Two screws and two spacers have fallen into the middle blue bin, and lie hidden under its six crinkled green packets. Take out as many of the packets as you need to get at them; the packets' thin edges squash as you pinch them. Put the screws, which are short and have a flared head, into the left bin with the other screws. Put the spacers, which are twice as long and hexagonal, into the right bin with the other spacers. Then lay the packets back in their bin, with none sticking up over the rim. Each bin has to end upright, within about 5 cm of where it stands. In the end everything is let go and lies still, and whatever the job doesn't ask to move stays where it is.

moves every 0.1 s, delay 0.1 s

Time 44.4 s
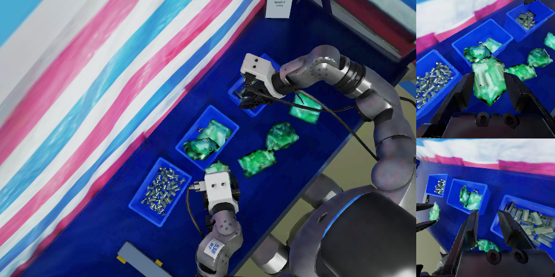C581 R519699305435574484528543586033e585664298 L506702260496571570599493514050e502679191

L503499469501512498490
L501508480500509502490
L502522485498507504490
L500524487496504504490
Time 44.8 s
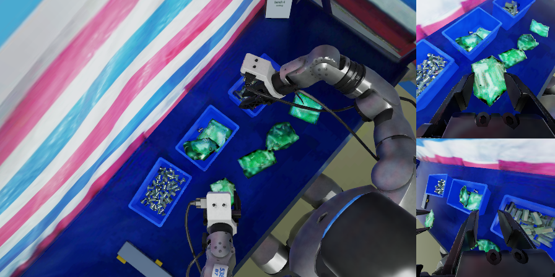C581 R519699305435574484528543586033e585664298 L508704250507572569599490500050e505674179

L500529492494503505490
L500535496492501506490
L501534496492500505490
L501531495494500503490
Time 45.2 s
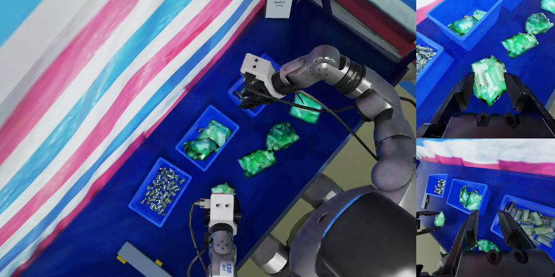C581 R519699305435574484528543586033e585664298 L509716249505577564600496497050e508675178

L500528495496500502490
L500520497498500501514
L501511497498500500514
L501504497499499500512
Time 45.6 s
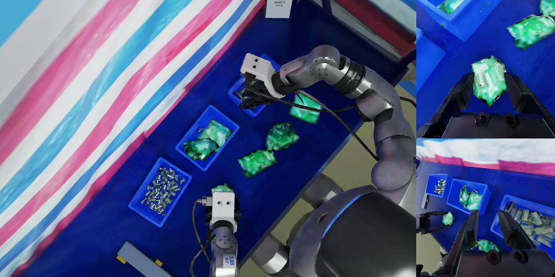C581 R519699305435574484528543586033e585664298 L509722248503578562600498497056e508677179

L501503496
L501503496
L501503496
L501503497
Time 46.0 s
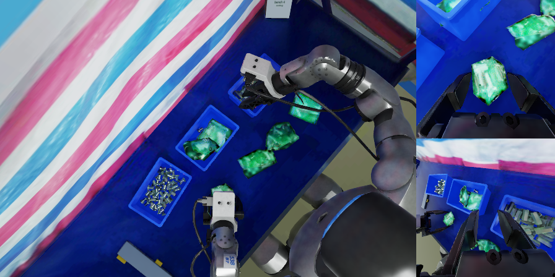C581 R519699305435574484528543586033e585664298 L509722248503578562600498497063e508677178

L499489497500499498494
L498475498500497497494
L493457501503493491476
L489447503506489487479e488488501
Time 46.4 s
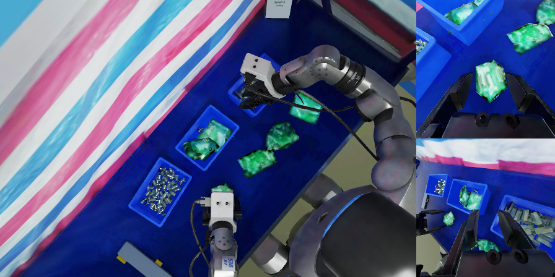C581 R519699305435574484528543586033e585664298 L507716249502577563600497499053e507676179

L481456507504487483484e483488507
L476469510501487482494
L480486507499490485500
L478496505496490485500
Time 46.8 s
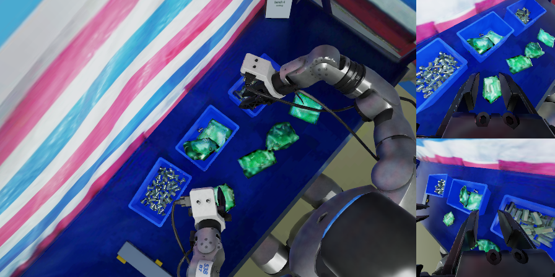C581 R519699305435574484528543586033e585664298 L499700254505572569597480514033e501673183

L475499507496490487500
L474499508496491487500
L485503502496494490500
L488503501496495491500
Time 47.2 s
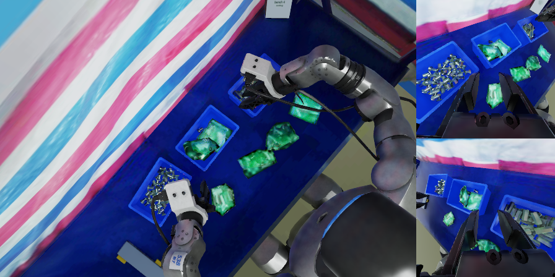C581 R519699305435574484528543586033e585664298 L491699257507573568592469523033e497671189

L489502502497495492500
L488500504498495492500
L490501503498496493500
L492500502499496494500
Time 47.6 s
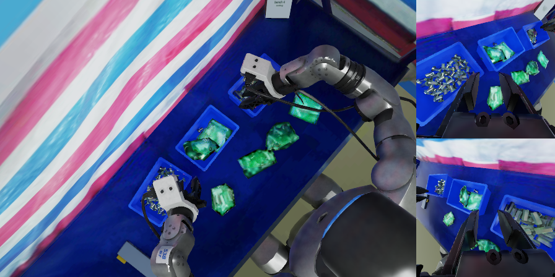C581 R519699305435574484528543586033e585664298 L488699259509574566589464528033e495670191

L493500501499497494500
L493499502499497495500
L492498502499497495500
L493499501499497496500
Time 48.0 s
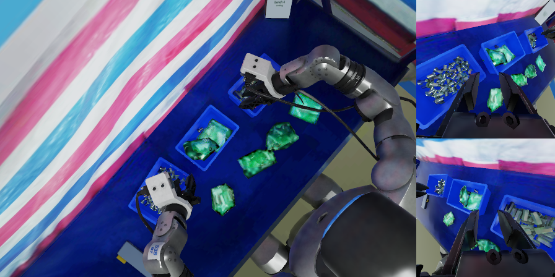C581 R519699305435574484528543586033e585664298 L485699260510574566586460531033e494669194

L496500500499498496500
hold
hold
L500498499
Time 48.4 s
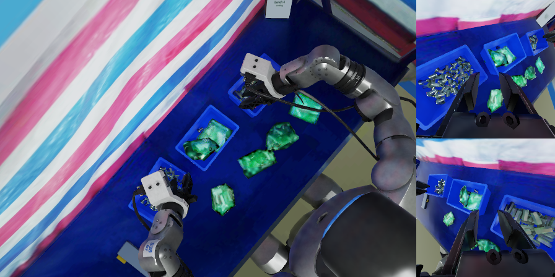C581 R519699305435574484528543586033e585664298 L484700260511575565585459533033e493669195

L499498499
L500498500
L499498500
L499498500
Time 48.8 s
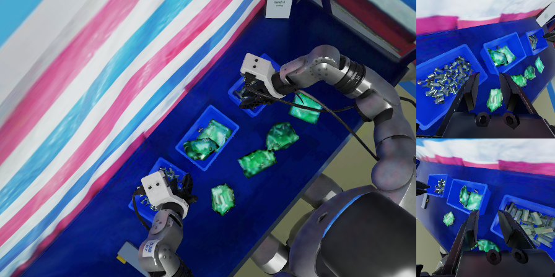C581 R519699305435574484528543586033e585664298 L484700260512575565584458533033e493669195

L499498500
L499498500
L499498500
L499498500
L499498499
L499498499
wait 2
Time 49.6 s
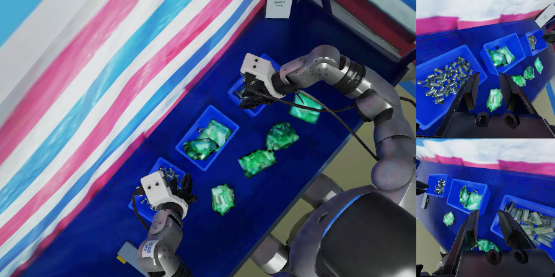C581 R519699305435574484528543586033e584664298 L484699260512575565584457533033e493669195

hold
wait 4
R490503489497501496500
R480506478493501493500
R475508470490501492500
